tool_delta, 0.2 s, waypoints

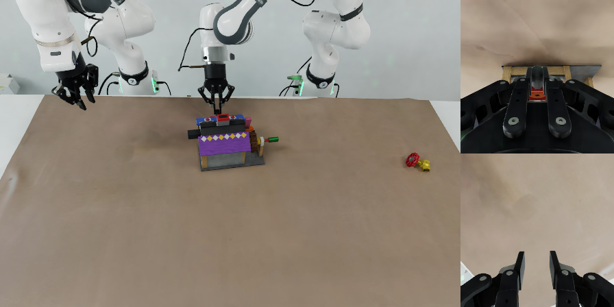R -390 601 626, -1 100 0, -50 -1 -87, 32. L -24 773 776, 7 82 -58, 99 1 13, 17. Camera 853, 2 80 60, 100 -3 0

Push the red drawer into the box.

R500500500500500500499 L503499497498502499483
